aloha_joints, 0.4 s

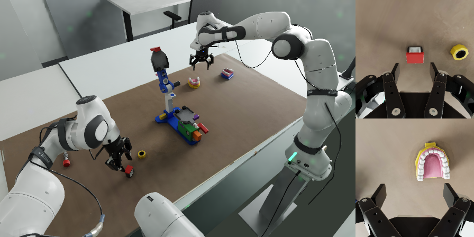R joints -2 34 11 -77 -5 112 -138, 715 -318 106, -2 0 -100, 53 85 -1, 87. L joints 94 68 -107 -141 50 95 -77, 373 388 79, -21 -14 -97, 55 -84 0, 58. Camera -175 522 868, 57 -42 -70, -59 -81 0
[1.638, 1.186, -1.860, -2.469, 0.876, 1.665, -1.343, 0.66, -0.029, 0.595, 0.184, -1.351, -0.092, 1.955, -2.407, 0.99]

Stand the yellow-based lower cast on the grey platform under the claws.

[1.638, 1.186, -1.860, -2.469, 0.876, 1.665, -1.343, 0.67, -0.005, 0.662, 0.197, -1.328, -0.119, 2.013, -2.450, 1.00]
